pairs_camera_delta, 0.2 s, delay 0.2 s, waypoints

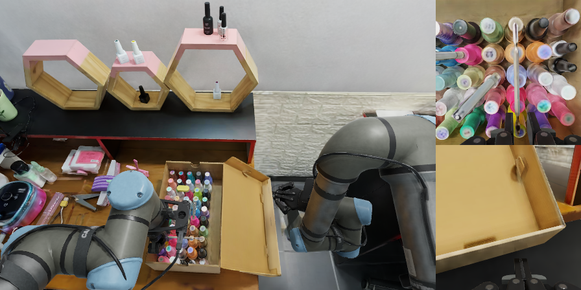R 193 182 881, -86 -10 51, 41 -74 53, 0. L -151 260 674, 5 59 80, -5 80 -59, 17. Camera 797, -1 -59 -81

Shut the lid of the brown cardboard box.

R: position x=-12 y=-11 z=-2 rotation rx=-0.3 ry=-0.1 rz=+0.0 grip=-1 | L: position x=-85 y=-53 z=-30 rotation rx=+0.1 ry=-0.4 rz=-0.6 grip=+17
